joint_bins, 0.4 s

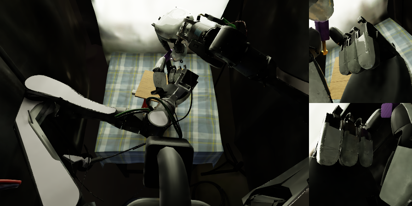R joints 23 -70 48 -33 -43 -36, 441 -13 297, -10 45 -89, -82 -54 -18, 14, tips 45 92 65, 46 52 71, 24 75 6, 38 73 -9, 50 73 -26. L joints 21 -84 34 86 72 115, 433 2 267, 83 54 14, 50 -60 -63, 14, tips 39 -92 70, 39 -50 72, 23 -73 11, 38 -73 -4, 48 -73 -18. Camera -12 25 755, 50 1 -86, 3 -100 1

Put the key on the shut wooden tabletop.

128 128 128 129 128 127 57 128 129 128 128 128 128 128 128 128 128 128 128 128 128 128 128 128 128 128 128 128 0 128 128 128 128 128 128 128 128 128 128 128 128 128 128 128
